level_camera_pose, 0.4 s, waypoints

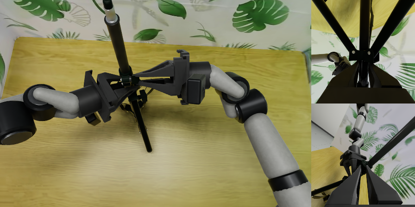R -32 404 178, -100 -5 -7, -3 -61 79, 13. L -63 477 195, 77 41 49, -54 0 84, 22. Camera 696, -1 95 30, 100 1 0
R492601294400495493497439579013 L484619299577541549446500584022

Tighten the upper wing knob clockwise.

R492601294400496493496444583000 L485619298577541549446501584000
